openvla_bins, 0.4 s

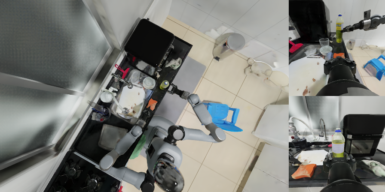R 196 -104 1317, -84 -46 29, 50 -86 6, 53. L 59 105 1384, 44 -72 53, 87 49 -4, 0. Camera 1572, 0 -8 -100

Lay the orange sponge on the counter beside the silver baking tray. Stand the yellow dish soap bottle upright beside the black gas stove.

128 128 128 128 128 128 34 131 128 134 129 128 127 102
